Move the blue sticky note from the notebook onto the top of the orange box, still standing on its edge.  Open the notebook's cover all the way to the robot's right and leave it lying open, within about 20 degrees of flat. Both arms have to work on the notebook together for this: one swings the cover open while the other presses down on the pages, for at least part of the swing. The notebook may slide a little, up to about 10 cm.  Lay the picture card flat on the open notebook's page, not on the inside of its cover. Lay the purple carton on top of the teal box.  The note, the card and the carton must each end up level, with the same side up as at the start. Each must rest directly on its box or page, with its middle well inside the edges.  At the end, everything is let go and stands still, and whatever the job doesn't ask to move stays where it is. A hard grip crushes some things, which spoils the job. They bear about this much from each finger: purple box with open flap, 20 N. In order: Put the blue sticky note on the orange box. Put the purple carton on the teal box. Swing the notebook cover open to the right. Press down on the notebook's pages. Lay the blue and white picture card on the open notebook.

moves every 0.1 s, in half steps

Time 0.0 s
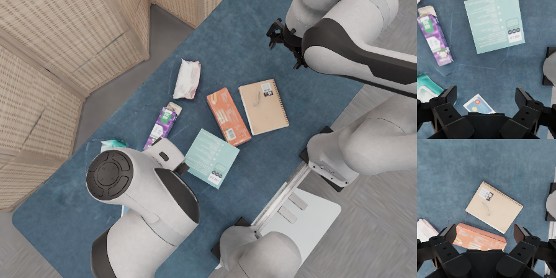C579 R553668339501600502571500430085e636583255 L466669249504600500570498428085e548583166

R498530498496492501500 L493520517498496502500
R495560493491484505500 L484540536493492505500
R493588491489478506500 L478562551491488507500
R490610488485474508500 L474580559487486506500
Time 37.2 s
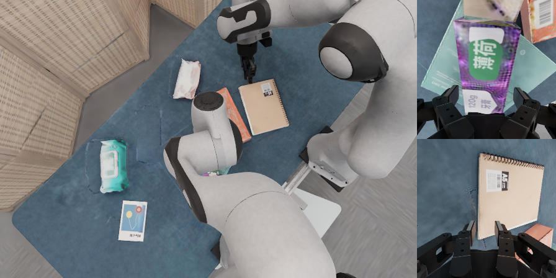C579 R537732352515582444521442421030e571595314 L498712267502595469600500506080e526576199

L499496508
L497496508
L497496508
L497472508
L497450508
L497426506
L498408502
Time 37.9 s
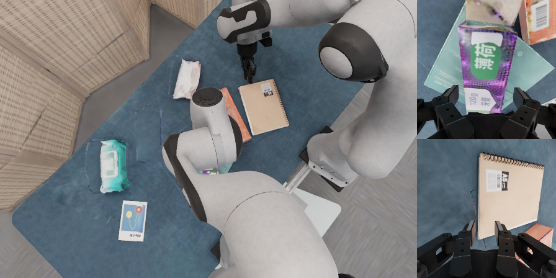C579 R537732352515582444521442421030e571595314 L498709268502595468600500507080e526576198

L498398498
L499394494
L499418492
L500444490
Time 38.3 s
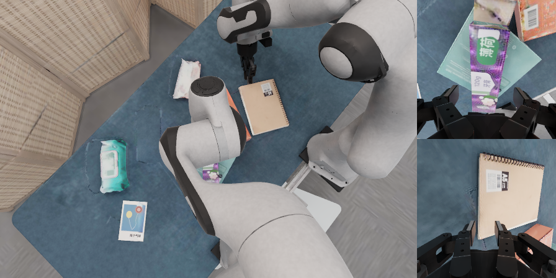C579 R537732352515582444521442421030e571595314 L498698269501595469600501508080e530576192

L502468488
L502480488
L502484488
L502484488
L502484488
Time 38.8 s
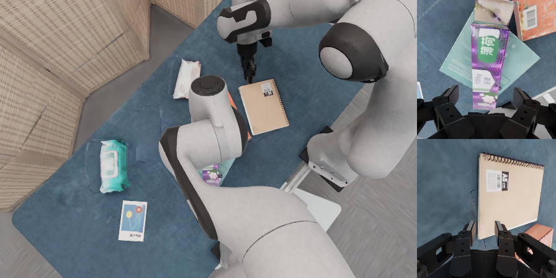C579 R537732352515582444521442421030e571595314 L498696269501595469600501507080e531576190

L502484488
L502484490
L499486494
L499490496
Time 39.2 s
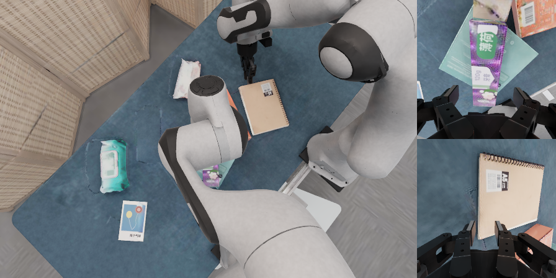C579 R537732352515582444521442421030e571595314 L498695268502595469600500506080e532576189

L500496498
hold
L503504496
L503504496
L503504496
L501504496
L500504498
L500504498
L500504498
L500504498
L500504498
L502504498
L502504498
L500504498
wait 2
R502512498
R503522494
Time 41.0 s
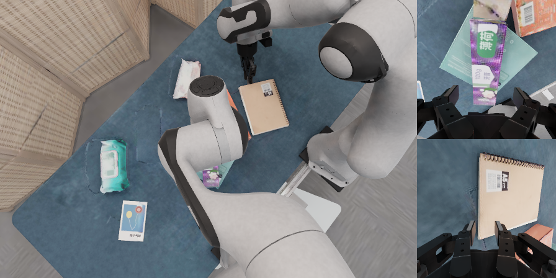C579 R537732352515582445521443421030e571595314 L498694268502595469600500506080e532576188

R504530490
R502538488
R501534482
R499528480
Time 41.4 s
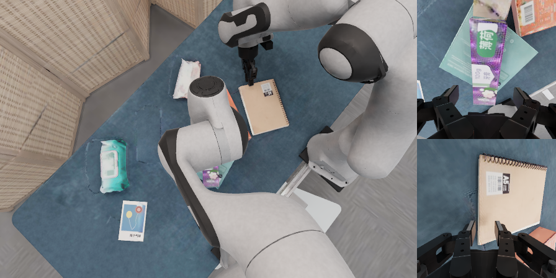C579 R539735351516582445520443420030e571596314 L498694268502595469600500506080e532576188

R498522477
R498516475
R496512475
R496510473
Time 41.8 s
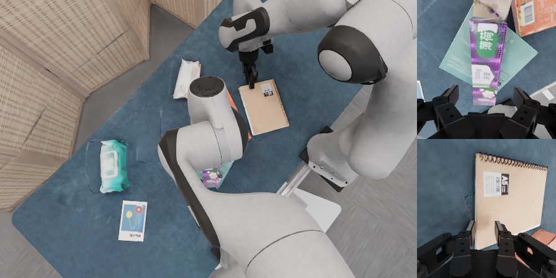C579 R540737348517582445520443420030e570595313 L498694268502595469600500506080e532576188

R496500473
R496492473
R497486469
R497480471
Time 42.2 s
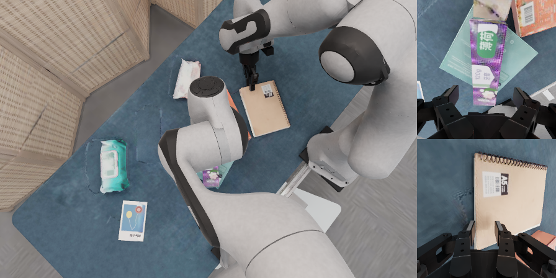C579 R540736346517582445521443421030e571595312 L498694268502595469600500506080e532576188

R496476473
R498472475
R498472475
R500472476
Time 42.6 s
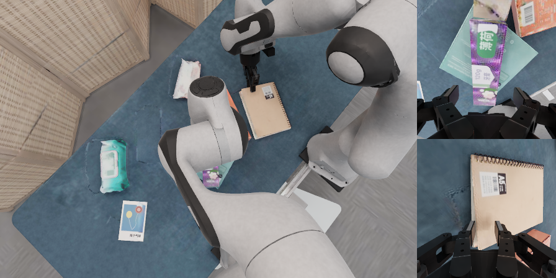C579 R540734344516582445522443421030e573592311 L498694268502595469600500506080e532576188

R500472476
R502472476
R501476482
R502482486
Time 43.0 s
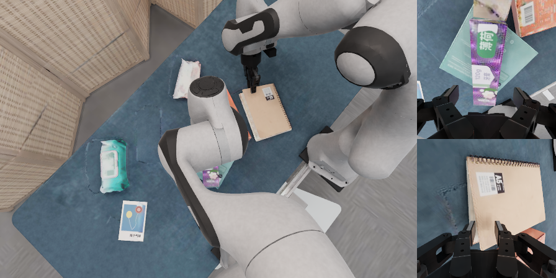C579 R540731342515582445522443421030e575590309 L498694268502595469600500506080e532576188

R502488490
R502490490
R501492492
R501492492
R501492492
R501492492
R501492492
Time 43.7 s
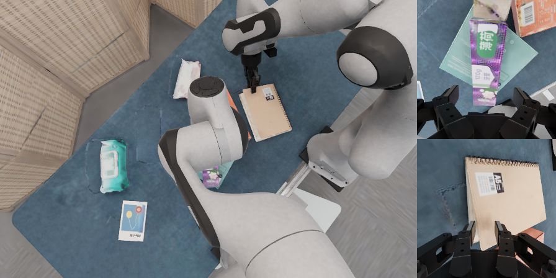C579 R540731341515582445521443421030e576590309 L498694268502595469600500506080e532576188

R501492492
R501492492
R503494494
R503496496
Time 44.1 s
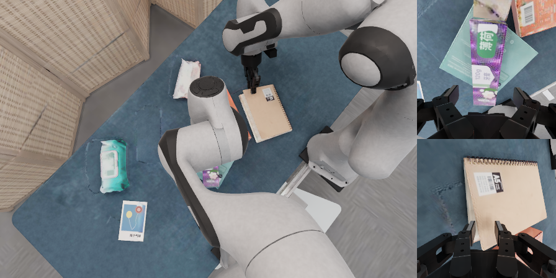C579 R540730340515582445521443421030e576590308 L498694268502595469600500506080e532576188

R502498500
R502498500
hold
R501504494500494498500
R498512486500490500500
R497518479498486500500
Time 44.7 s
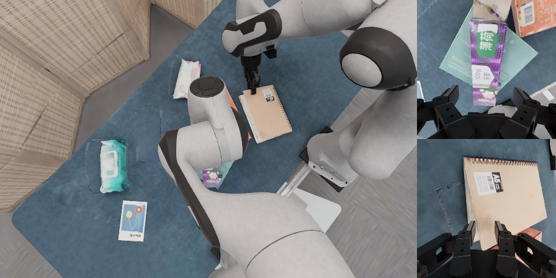C579 R540730340515582445521443421030e576589308 L498694268502595469600500506080e532576188

R496522477500482500500
R500512486497478504505 L523500522504504499500
R505500497494476509505 L544500541509506495500
R510488504492476513505 L563500559513510494500
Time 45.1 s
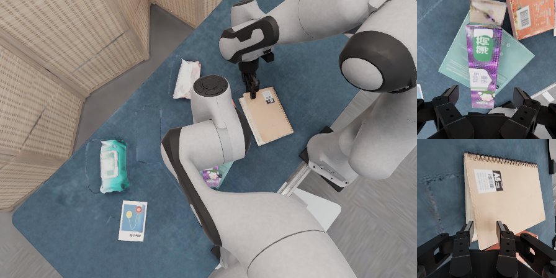C579 R539731335520581445528442424035e576589307 L500694270501596472600500504080e532576188

R515478508490476515505 L578502571514510490500
R517470511488476514505 L581502576514510490500
R518468511487476516505 L581504578512508488500
R520466513485474516505 L578514581512508486460
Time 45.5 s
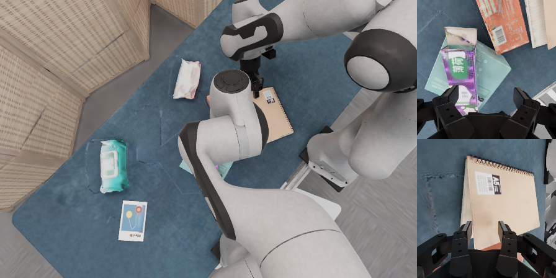C579 R541727335521580443539440430040e577588307 L511694279502598480600497497079e532576188

R522466514485474518500 L578526583512508486460
R522468514485476516500 L572532580510508485460
R522470516487476516505 L571546576508510485460
R522470516487476516505 L569556574509510483460
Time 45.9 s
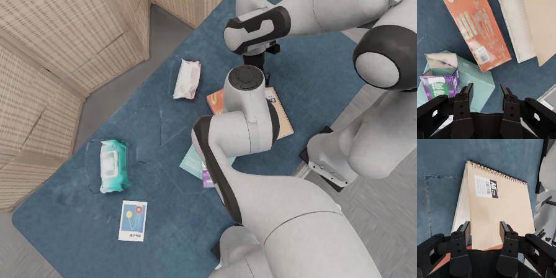C579 R544723335521577440550439439046e580587306 L520698288504599488600495492032e531576193

R522472516487476516505 L568560572509510483461
R521474518487476518506 L564570567511510483475
R523474518487476518505 L562576567511512483490
R525474518487476518505 L563580565511512483500
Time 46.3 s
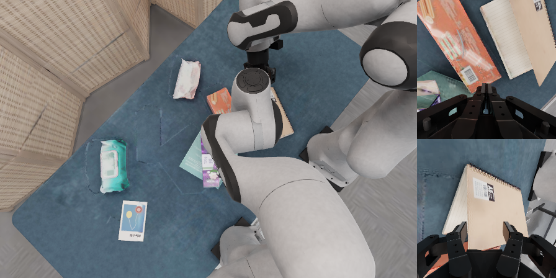C579 R547719336522576439560440448054e583585306 L528707296508600495599492487001e528576203

R527476519489478518505 L563582563511512483500
R529476519491478519500 L563584561511512483500
R530476517493478519500 L565584563511514483499
R534478518495476521500 L565584563511514483499
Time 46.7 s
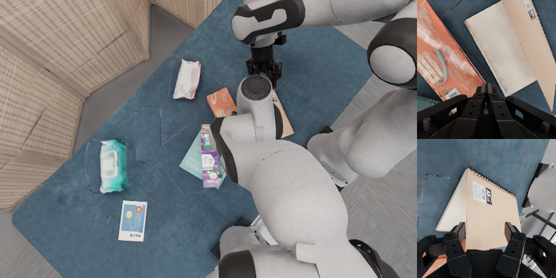C579 R551716337522575438569443456059e586584306 L534718302511599502597489480001e524579214

R536478516495476521500 L566586565511512483499
R536480516495476521500 L561580562509510483499
R538482516495476521500 L558578556506508487499
R538484516495476521500 L551572547504506488499
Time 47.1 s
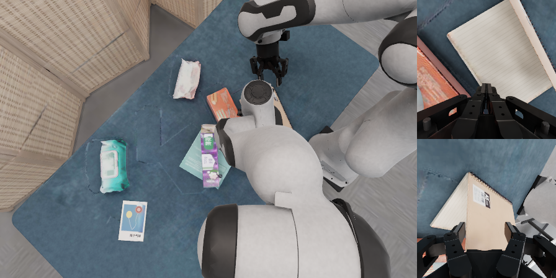C579 R555713339522576439578449465059e589583304 L542728308516599507596486476001e521584226

R536486516495478519500 L546564542502506490499
R526490512496484514500 L531546533501504492499
R530490515495482515500 L522540530499504494499
R532490517495480515500 L514536527
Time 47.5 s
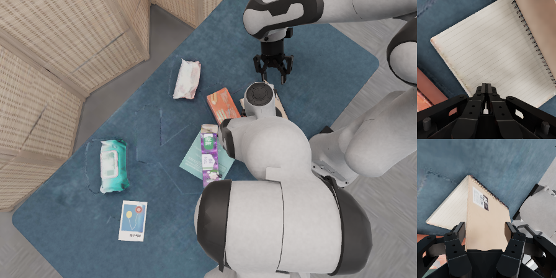C579 R558712340522577440584454471059e592582303 L546734310519598507595484475001e520588233

R533490520495478517500 L512536524
R528492517496484514500 L512530524
R526492514496486514500 L511528522
R524494514496486514500 L509526522
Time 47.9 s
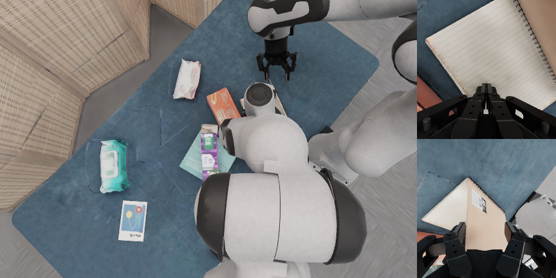C579 R561711342521578441588459478059e593581303 L547737311519598507595483475001e519589236

R526494514496484514500 L507526521
R528494517496484514500 L505526519
R528494517496484514500 L505526519
R522496514496488510500 L507522519
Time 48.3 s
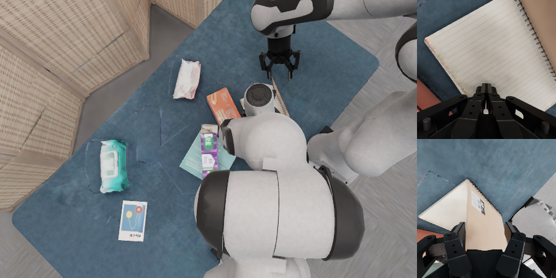C579 R563710343521578441591463483059e594581303 L547737311519598507595483475001e519590237

R518496511499492508500 L507522519
R513498508499494506500 L505522519
R511498508499494504500 L505522519
R511498510499494504500 L505522519
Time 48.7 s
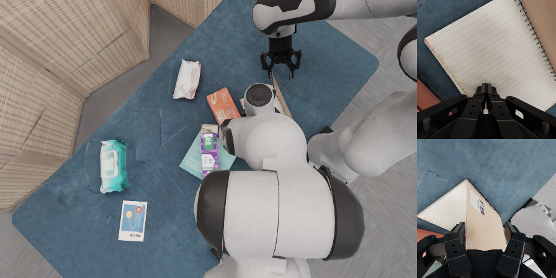C579 R564710343521578441592463484059e595581302 L547737311519598507595483475001e519590237

R511498510499494504500 L507522519
R509500509497494504500 L507522519
R509500509497496504500 L507522519
R509500509497496504500 L505522519
R509500509497496504500 L505522519
R509500509497496504500 L505522519
R509500509497496504500 L505522519
R509500509 L505522519
R507500507 L507522519
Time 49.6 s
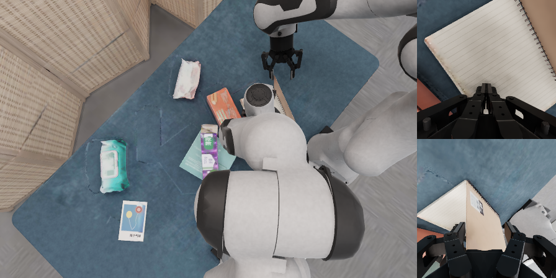C579 R565710343521578441592465486059e595580303 L547737311519598507595483475001e519590237

R503500507 L505522519
R499500504 L507522519
R497500504 L505522519
R497500504 L505522519
R507500505499490504500 L507522519
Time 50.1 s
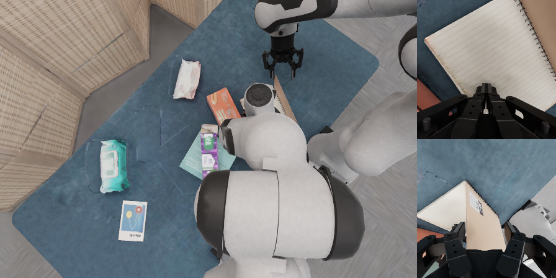C579 R565710344521578441593465487059e595580303 L547737311519598507595483475001e519590237

R517500509498480510500 L505522519
R523498510498474514500 L505522519
R527498510497472516500 L507522519
R539500510497470520500 L505522519
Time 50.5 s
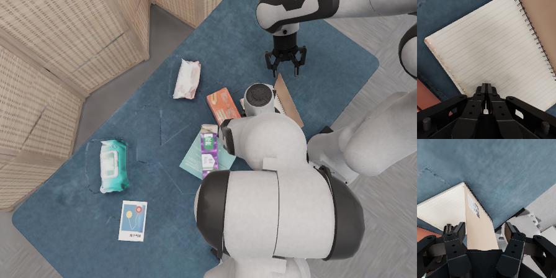C579 R569710345524578442596471500059e596580303 L547737311519598507595483475001e519590237

R547502510496466526500 L505522519
R555506509495464530500 L505522519
R557512509497462532500 L505522519
R555520511499462534500 L505522519
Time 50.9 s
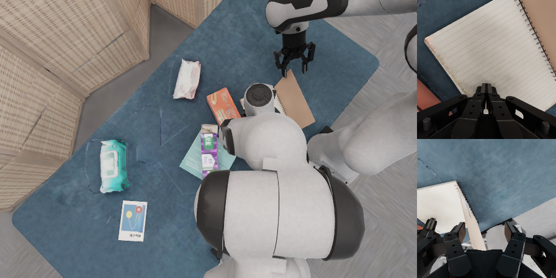C579 R578711348524578443597485520059e598580303 L547737311519598507595483475001e519590237

R551524510499460534500 L505522519
R547528510502468527500 L505522519
R543530511503478521500 L505522519
R539532512506488513500 L505522519
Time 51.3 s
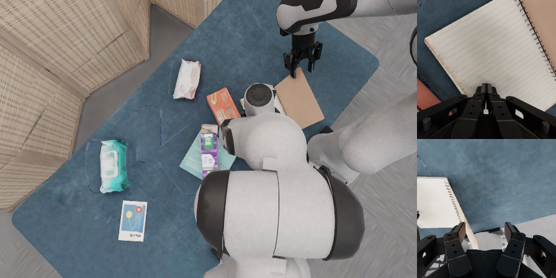C579 R586714349522580445594498535059e601580303 L547737311519598507595483475001e519590237

R538534516509494509500 L505522519
R536538518509496506500 L505522519
R534542518509498506500 L505522519
R532548517510500504500 L505522519
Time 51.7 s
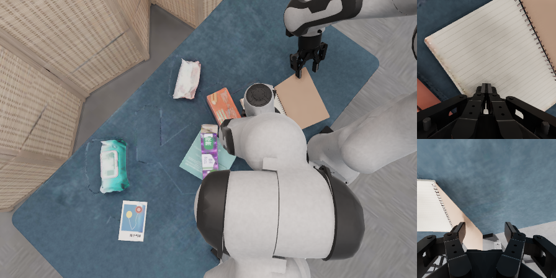C579 R591718351520583448593500537059e602580304 L547737311519598507595483475001e519590237

R530554517508500501500 L505522519
R530560517508500501500 L505522519
R527566519508500501500 L505522519
R525570518506500499500 L505522519
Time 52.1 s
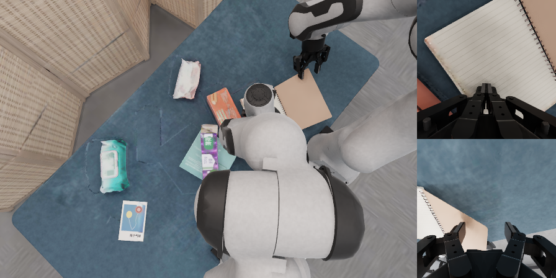C579 R596723352519585450593501537059e601580306 L547737311519598507595483475001e519590237

R522572516506500499500 L507522519
R516568515 L505522519
R510564514506500501500 L505522519
R504554511 L503492519
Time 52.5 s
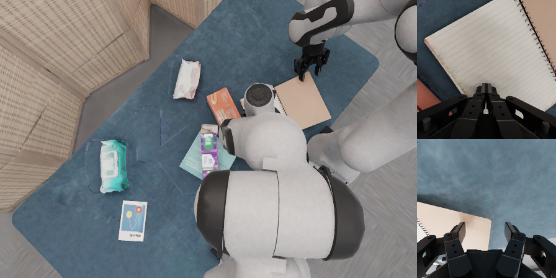C579 R599730354520586452593499538059e599583310 L547737311519598507595483475001e519589236

R500546510 L499462516
R497540508 L497434516
R493532507 L496434512
R491528507 L489418504
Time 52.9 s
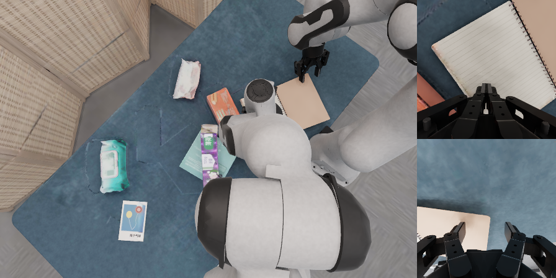C579 R600733354521586453592499539059e597584312 L546732313519598507595484475001e520587233

R489524506504504503500 L482408497
R489522506504504503500 L479404493
R494480509504504503500 L454398485498502498540
R502438511 L433394477498502498540
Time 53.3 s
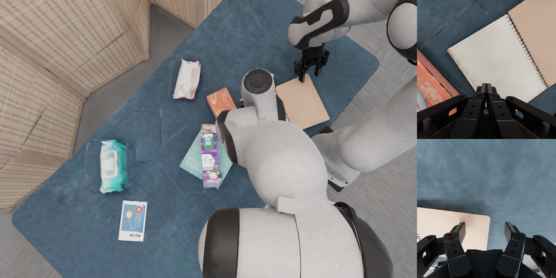C579 R600733354521586453592499539059e598583311 L542719313519598507595483474008e522582223

R511398522 L406396469500502498540
R515364531504504503500 L391398462500502498540
R517350545506506503500 L381404459500502498534
R518350553506506503500 L381406457498502498522
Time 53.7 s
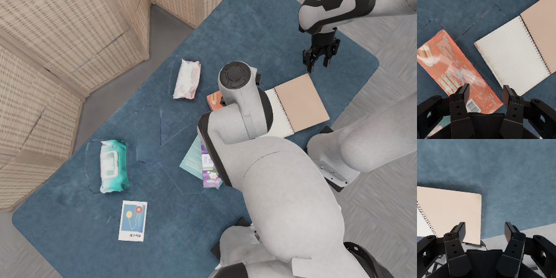C579 R603716358520586452592501539059e606579303 L524705310518598507595484474055e524578209

R521356558506506501500 L385408459498502498510
R523364558504506499500 L389408462
R523370560 L390408468
R523372560 L389406472
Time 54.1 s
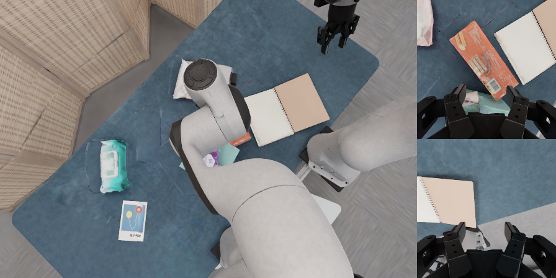C579 R608695365518586453593500537059e613577295 L506692304518598507596484475060e526576200

R513412547 L408420481
R505450531 L429438487
R499482516 L451458490498506500500
R497498508 L467470493496506499500
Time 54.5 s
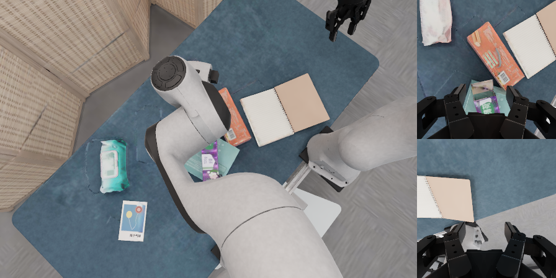C579 R609686369518587454593500536059e614576293 L495684302520598509596483476060e526575196

R497502506 L473476494496506501500
R497502506 L475478494496506501500
R497502506 L475478494496506501500
R497502506 L475478492496506501500
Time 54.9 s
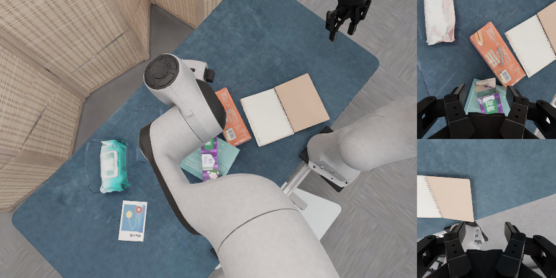C579 R609686369518587454593500536059e614576293 L493682302520598509596483476060e526575196

R495502507 L475478492496506501500
R495502507 L475478492496506501500
R495502507 L479482493496506501500
R495502507 L485484494496506501500
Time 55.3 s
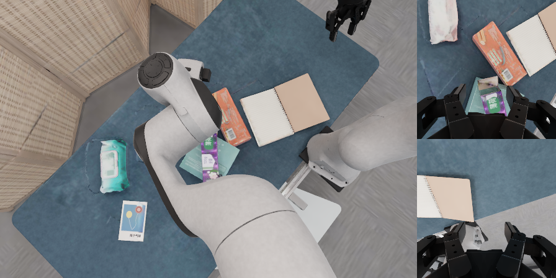C579 R609686369518587454593500536059e614577293 L491681302520598509596483476060e526575195

R495502507 L489488494498506502500
R495502507 L491488494498506502500
R495502507 L491490492498506502500
R497502508 L491490492496506501500
R497502506 L491490492496506501500
R499502506 L491490492496506501500
